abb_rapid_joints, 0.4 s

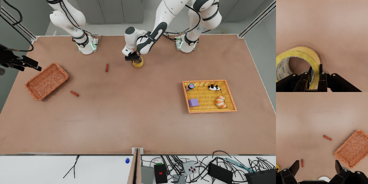R joints 1 0 -1 -88 2 84 1, 532 -519 467, -8 3 -100, -3 -100 -2, 89. L joints -48 30 -24 -118 22 143 -88, 183 -30 39, 0 1 -100, 2 -100 -1, 19. Camera 822 25 938, -33 -1 -94, 0 100 -1
T_ROB_R: MoveAbsJ [0.6,0.1,-1.1,-88.1,1.7,84.2,1.4], vmax, fine, tool0;
T_ROB_R: g_MoveTo 88.6;
T_ROB_L: MoveAbsJ [-48.5,30.4,-24.3,-117.7,22.1,143.5,-88.2], vmax, fine, tool0;
T_ROB_L: g_MoveTo 18.5;

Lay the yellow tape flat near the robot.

T_ROB_L: MoveAbsJ [-48.5,31.1,-24.4,-117.0,21.9,143.5,-88.1], vmax, fine, tool0;
T_ROB_L: g_MoveTo 0.0;
